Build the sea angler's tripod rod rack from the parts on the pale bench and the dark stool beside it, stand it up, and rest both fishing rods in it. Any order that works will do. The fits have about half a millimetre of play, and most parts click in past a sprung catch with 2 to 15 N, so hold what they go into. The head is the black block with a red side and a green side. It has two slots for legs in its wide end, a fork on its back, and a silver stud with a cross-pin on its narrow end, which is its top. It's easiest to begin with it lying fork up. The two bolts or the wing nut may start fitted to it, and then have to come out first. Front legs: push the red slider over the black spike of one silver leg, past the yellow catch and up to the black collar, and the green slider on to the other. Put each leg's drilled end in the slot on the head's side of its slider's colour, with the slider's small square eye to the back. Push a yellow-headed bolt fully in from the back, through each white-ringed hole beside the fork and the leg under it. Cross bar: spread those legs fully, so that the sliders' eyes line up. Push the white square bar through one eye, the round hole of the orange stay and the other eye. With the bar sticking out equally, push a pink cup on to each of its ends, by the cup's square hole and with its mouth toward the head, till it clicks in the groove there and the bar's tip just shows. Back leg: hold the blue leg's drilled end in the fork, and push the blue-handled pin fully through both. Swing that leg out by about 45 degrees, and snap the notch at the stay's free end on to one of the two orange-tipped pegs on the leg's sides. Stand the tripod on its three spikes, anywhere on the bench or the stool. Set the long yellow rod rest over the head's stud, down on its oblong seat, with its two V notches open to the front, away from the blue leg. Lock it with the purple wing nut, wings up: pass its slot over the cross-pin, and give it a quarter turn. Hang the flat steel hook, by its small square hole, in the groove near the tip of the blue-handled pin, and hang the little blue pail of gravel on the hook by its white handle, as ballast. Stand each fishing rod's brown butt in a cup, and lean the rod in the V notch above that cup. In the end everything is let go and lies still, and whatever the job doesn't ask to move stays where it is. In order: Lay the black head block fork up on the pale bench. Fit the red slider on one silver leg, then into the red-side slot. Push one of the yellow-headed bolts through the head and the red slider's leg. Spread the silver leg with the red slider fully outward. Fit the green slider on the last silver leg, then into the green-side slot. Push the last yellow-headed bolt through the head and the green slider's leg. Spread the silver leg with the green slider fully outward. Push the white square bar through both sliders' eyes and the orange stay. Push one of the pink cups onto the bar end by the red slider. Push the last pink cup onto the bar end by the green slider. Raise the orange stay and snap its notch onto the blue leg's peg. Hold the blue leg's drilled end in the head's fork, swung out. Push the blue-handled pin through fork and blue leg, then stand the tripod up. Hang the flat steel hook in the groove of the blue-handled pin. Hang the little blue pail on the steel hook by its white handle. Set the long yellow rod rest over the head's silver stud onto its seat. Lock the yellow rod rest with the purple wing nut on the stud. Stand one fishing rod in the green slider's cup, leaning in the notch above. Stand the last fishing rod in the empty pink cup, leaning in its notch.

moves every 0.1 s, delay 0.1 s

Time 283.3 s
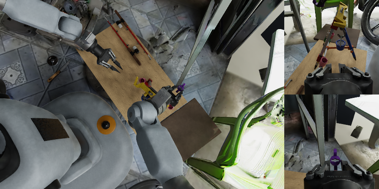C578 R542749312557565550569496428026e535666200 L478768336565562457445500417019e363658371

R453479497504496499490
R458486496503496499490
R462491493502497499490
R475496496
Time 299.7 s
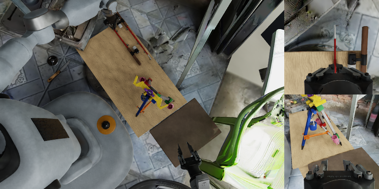C578 R549774251480562576597500525039e521657155 L461817417502600498582500558007e402706359

L500486501501501500494
L500472501
L503468507507505501494
L505471510512509502494
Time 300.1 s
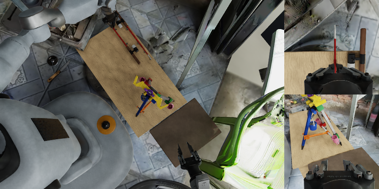C578 R549774251480562576597500525039e521657155 L460809419500600503583498556007e397704360

L510473506513512502494
L512471506514513501494
L518469504514513499494
L522469502514513498494
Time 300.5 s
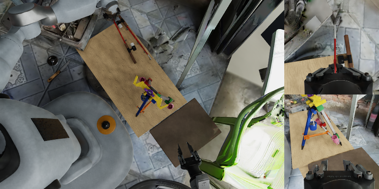C578 R549774251480562576597500525039e521657155 L464797423500597523591491541007e389702363

L526468499515513498494
L527467496514513497494
L530469494514513496494
L529471495514512496494
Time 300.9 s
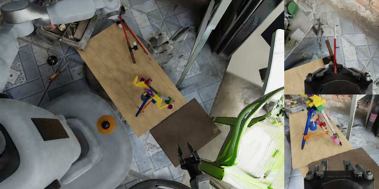C578 R549774251480562576597500525039e521657155 L475784424509590543596480521007e384699364

L530474492514512496494
L529475492514512496494
L530476489513512496494
L531476486513512496494
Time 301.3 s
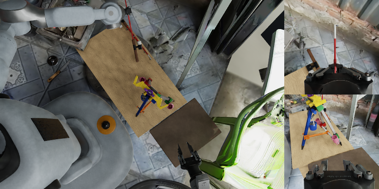C578 R549774251480562576597500525039e521657155 L487773421522579558596472500007e382699364

L532475483514512495494e499506496
L533474480513512495494e499508496
L534477473511513494494
L534475473512513494494
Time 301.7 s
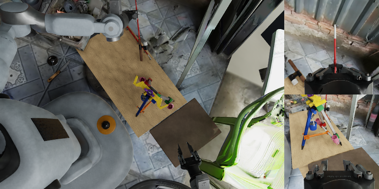C578 R549774251480562576597500525039e521657155 L501762415539563567592467478007e382700363

L527480472511511495494
L524483472508510495494
L521485474507509496494
L520484474507509496494e500508495
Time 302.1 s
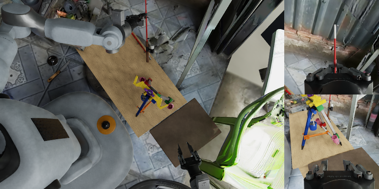C578 R549774251480562576597500525039e521657155 L511753405552550569585466461007e383702363

L521485471507509495494e500509494
L519486471507509495494
L518485471507509495494
L517485469506509495494
